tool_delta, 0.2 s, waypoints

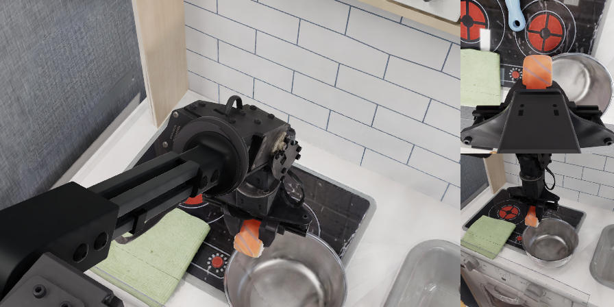R 23 526 308, 2 100 6, 93 1 -38, 22. Camera 616, 0 80 60, 100 0 0

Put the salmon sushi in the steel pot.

R475537501499499505490
